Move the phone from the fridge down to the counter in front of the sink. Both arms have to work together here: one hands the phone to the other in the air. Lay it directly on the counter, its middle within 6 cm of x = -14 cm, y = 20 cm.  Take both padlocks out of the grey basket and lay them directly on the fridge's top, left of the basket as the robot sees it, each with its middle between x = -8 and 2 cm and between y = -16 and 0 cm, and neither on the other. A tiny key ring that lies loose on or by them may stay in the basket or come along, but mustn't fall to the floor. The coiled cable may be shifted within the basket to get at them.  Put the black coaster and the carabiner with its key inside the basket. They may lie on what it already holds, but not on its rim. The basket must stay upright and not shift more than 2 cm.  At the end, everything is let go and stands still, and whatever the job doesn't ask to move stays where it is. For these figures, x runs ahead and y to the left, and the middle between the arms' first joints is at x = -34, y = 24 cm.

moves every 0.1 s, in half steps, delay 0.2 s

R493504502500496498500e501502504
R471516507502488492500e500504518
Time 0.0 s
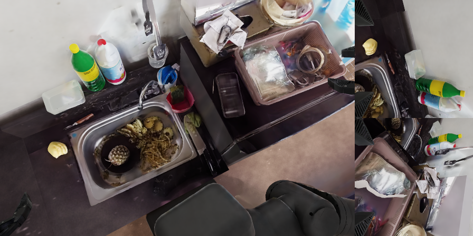C573 R610655337432559543555502584103e645652237 L378686252493558581600500508103e427698166

R437532515504476484500e499506537
R404546516505462479500e499508555
R378554512507450471500e496506569
R361562503511440464500e493504581
R351566488516430459500e487498587
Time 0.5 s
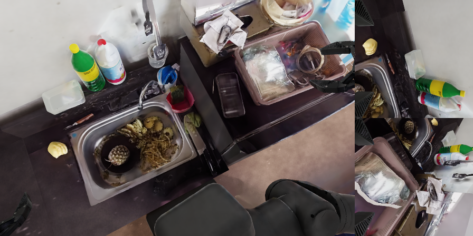C573 R594663341433568530533491594103e644653246 L378686252493558581600500508103e427698166

R350570472519424455500e483492588
R360570456520422451500e478484589
R378570442520420449500e475474587
R401568433523418448500e472466580
R430566432525420448500e473462570
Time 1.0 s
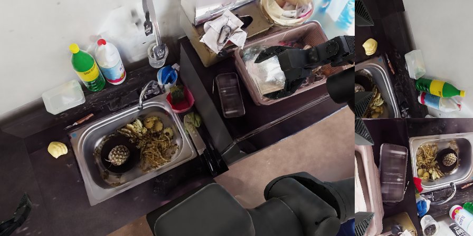C573 R560681334456590506462476589103e640650267 L378686252493558581600500508103e427698166

R456560436522426450500e473458559
R479554443520436453500e474458549
R495544453519444457500e478460540
R507534463515454464500e481466528
R511526472509466473500e487476519
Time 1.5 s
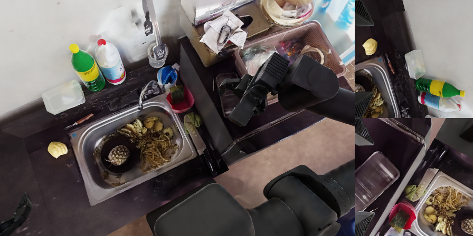C573 R550696319497599512409492542103e634641281 L378686252493558581600500508103e427698166

R509518482504480484500e491486510
R502508490501492494500e497492503
hold
hold
hold
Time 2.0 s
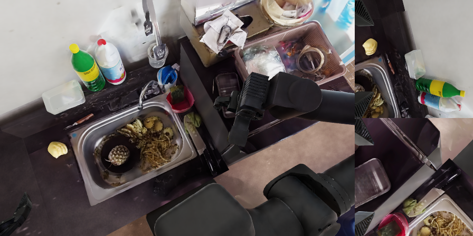C573 R552698316505599515405500530103e632638284 L378686252493558581600500508103e427698166

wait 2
R502508507511488498500
R505518512522474495500
R507526506522470495500
R505526505522470495500
R505524505522472495495
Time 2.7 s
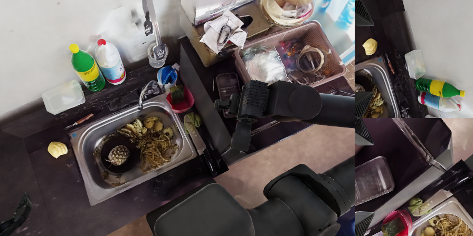C573 R553701319504596528401500516103e634641282 L378686252493558581600500508103e427698166

R505524505522470495495
R507526506522470495493
R507526506522472495495
R505528505511484498500
R502530507
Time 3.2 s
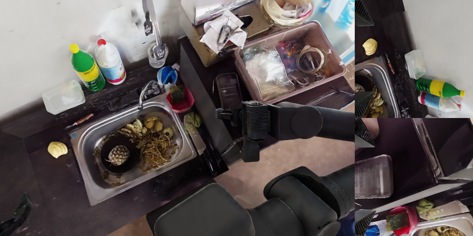C573 R554706322497586550401504488096e637649275 L378686252493558581600500508103e427698166

R503526511
R502520507
R501514504
R501508502500500500472
R501504502500500500472
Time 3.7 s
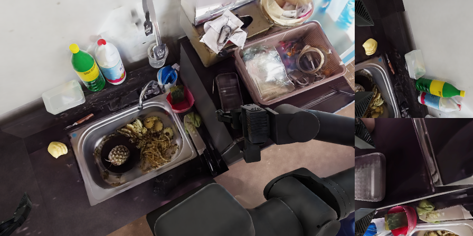C573 R554711324497586550401504487096e638651273 L378686252493558581600500508103e427698166

R502502500500500500476e499492504
R500502500500500500488e499490504
R502502500499500498488
R502502500498500500488
R491484494496500499490
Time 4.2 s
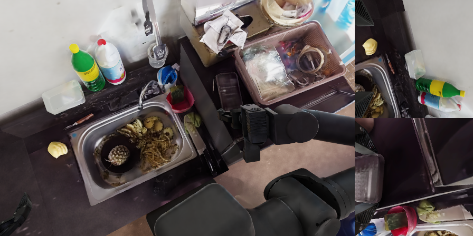C573 R554711324497586550401504487081e637649274 L378686252493558581600500508103e427698166

R481466487494502499490
R472452487494500499490
R471448491496498499490
R471448491496498499490
R471448491496500499490
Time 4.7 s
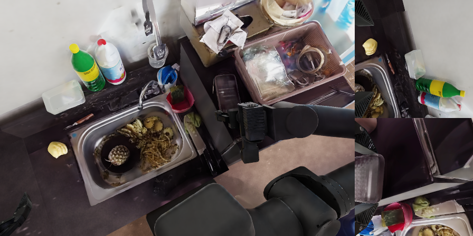C573 R550705320498590544401504488081e635644280 L378686252493558581600500508103e427698166

R482466498
R492482506
R497494503
R498494501
R500496502
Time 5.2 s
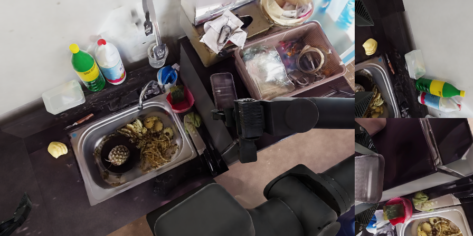C573 R546699319499591541401504488081e632638284 L378686252493558581600500508103e427698166

R498496501
R498498501
hold
hold
hold
R491498502504494501490e500498502
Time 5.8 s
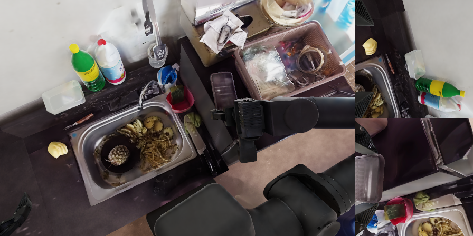C573 R546699319499591542401504488081e631636285 L378686252493558581600500508103e427698166

R469492509510480502490e491486510
R438488510514460503490e480468524
R410484505518444502490e466454537
R394488489518430500490e452448544
R386498460515418497490e441444547
R392512435510414494490e432446549
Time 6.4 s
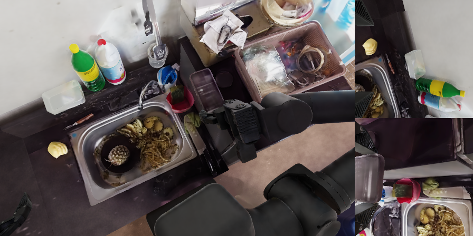C573 R528696319477584548413505451081e625629291 L378686252493558581600500508103e427698166

R410524414503412488490e425450548
R437532404498416483490e421458545
R461536406496424481490e423466539
R480534419496438481490e431476531
R494528439496454483490e445484524
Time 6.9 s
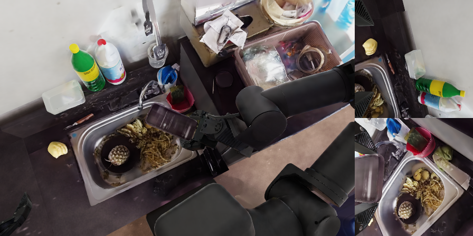C573 R507702296457588520477511403081e608618302 L378686252493558581600500508103e427698166

R500516465498474489490e466492512
R501506488499490496490e486498505
hold
hold
hold
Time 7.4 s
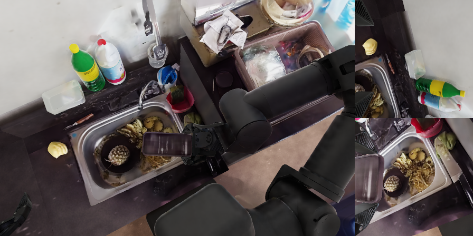C573 R507705289460591511495510401081e600615306 L378686252493558581600500508103e427698166

hold
L505500505500502500500e500500502
L516502520500508500500e496502509
L533504543500518498500e493502521
L550504566502528499500e488504532
L567502582502534499500e486502542
L585500593504540499500e482502549
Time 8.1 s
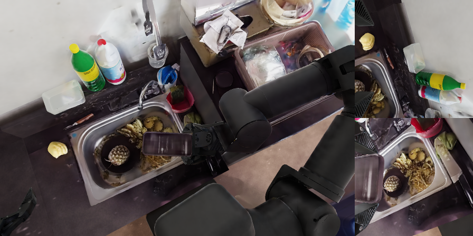C573 R507705289460591511495510401081e600615306 L385687260503558582600499497103e426699170

L604496599504548499500e480500557
L616494600504552501500e478496565
L631492598503556503500e477492571
L641490588503560505500e476488572
L648490575502562507500e476482574
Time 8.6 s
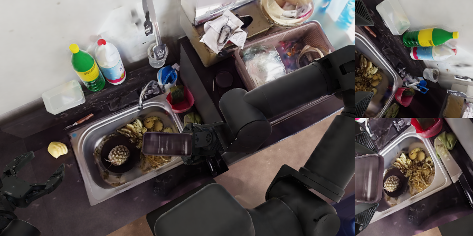C573 R507705289460591511495510401081e600615306 L415687285541556572587500451103e421698185

L652492561502562507500e478478573
L649494546500562508500e478474573
L642500532500560510500e479470571
L634504516499558512500e480466565
L621512503497554512500e483466560
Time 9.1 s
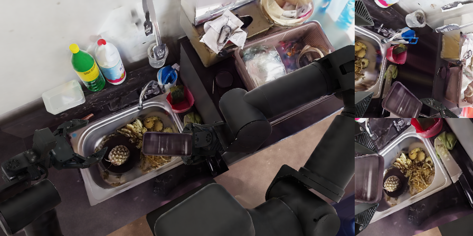C573 R507705289460591511495510401081e600615306 L450687297568558545553504415103e417693199

L605516492497550512500e485464554
L590520485495544513500e486464548
L575522481495538513500e487466544
L561522478495534511500e491468537
L544520478494530509500e491472531
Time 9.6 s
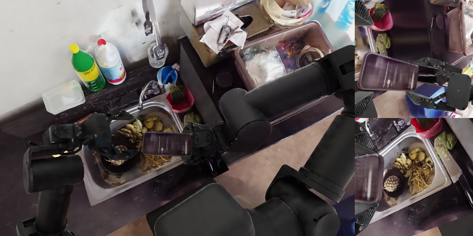C573 R507705289460591511495510401081e600615306 L476692294574566512513503401103e414686212

L531518483494524507500e492476525
L519514488496516507500e494482517
L510508492499508504500e496488509
L505502497e497496503
hold
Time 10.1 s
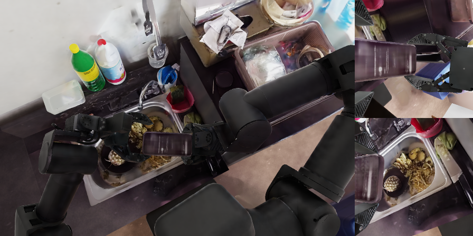C573 R507705289460591511495510401081e600615306 L484696290571570496495500400103e413681218

hold
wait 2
L504508499500500502494
L510514500500498502494
L513516499500498500495
L515516497e487486495
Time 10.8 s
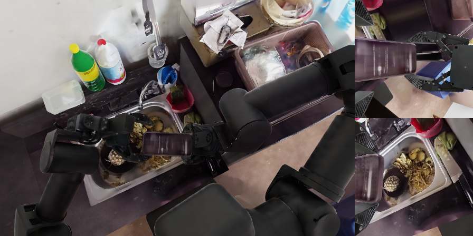C573 R507705289460591511495510401081e600615306 L485698290570571497496500400099e412680218

L514516495e485482494
L503512497
L506510499
L509510498501500502500
L509510498
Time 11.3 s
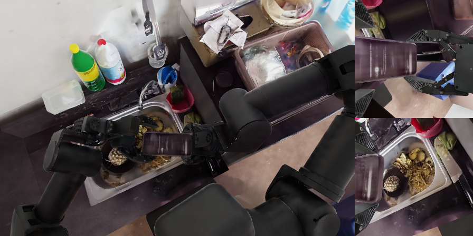C573 R507705289460591511495510401081e600615306 L487701290570571497496500400098e411679217

L509508496
L509508498e494492499
L509508498e494492499
L502506499
L502506500
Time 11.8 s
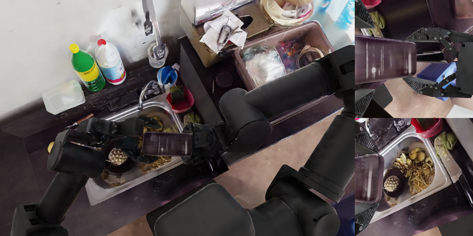C573 R507705289460591511495510401081e600615306 L489703289570571497496501400098e411679217

L504506499
L506508499
L507508498500498500500
L507506498
L505506497
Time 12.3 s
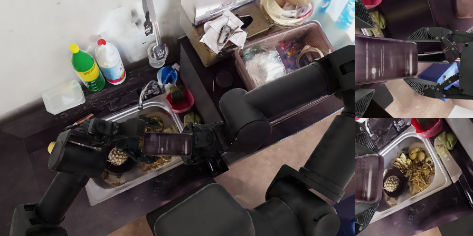C573 R507705289460591511495510401081e600615306 L490704290570572498497501400098e411679217

L504506499
L507506498
L507504498500500500470
L504502499500500500470
L502502499499500498475
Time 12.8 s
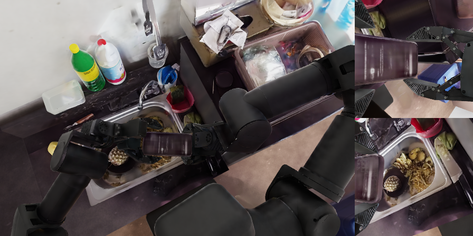C573 R507705289461591511495510401081e600615306 L491705289570572499497501400087e411679217

L502502499499500498487
L502502499500500500487
L502500500500500500487
hold
L502496500
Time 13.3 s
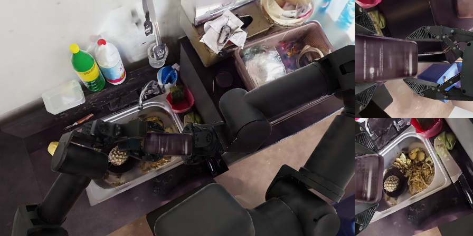C573 R507705289461591511495510401081e600615306 L491705289570571498497501400082e411680216

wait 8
R498498500500500500516
R498498500500500500516
R500500500500500500513
R502502500500500500506
hold
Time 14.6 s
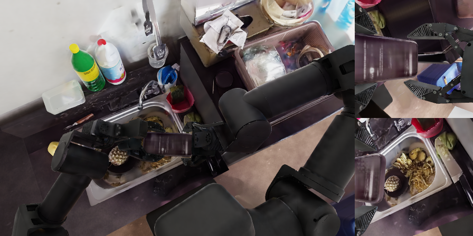C573 R507705289460591511495510401095e600615305 L491705289570571498497500400082e411680217

hold
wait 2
R516464500
R533426502
R516422510503500503486
R499442512505500503486
